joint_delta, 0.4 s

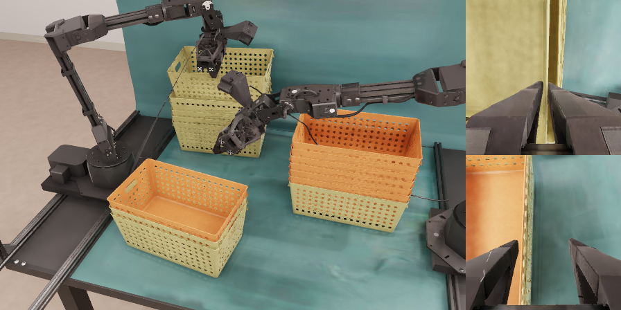R joints 5 18 -7 -6 31 18, -37 125 231, 0 74 -67, 99 -11 -11, 38. L joints 34 -12 6 8 90 29, 205 220 285, 16 0 -99, -98 -9 -16, 2. Camera -789 -166 807, 75 26 -60, 30 -95 -4

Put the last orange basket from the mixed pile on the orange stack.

R525550424439504564501 L503495574498432486498
